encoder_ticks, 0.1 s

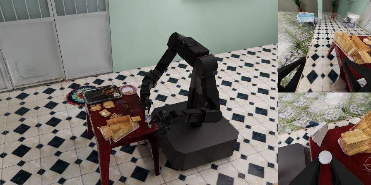R joints -28 9 50 -87 -31 25 54, 382 113 59, 19 69 -70, 97 -26 0, 20. L joints -6 -17 14 110 23 -7 -39, 422 334 129, 93 -2 -36, -1 -100 3, 99. Camera 910 1424 1223, -28 -78 -56, -94 34 0
1732,2146,2615,1055,1697,2335,2667,20,1978,1855,2210,3298,2304,1964,1609,99

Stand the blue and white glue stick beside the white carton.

1735,2147,2613,1054,1698,2337,2667,46,1978,1855,2210,3298,2304,1964,1609,99
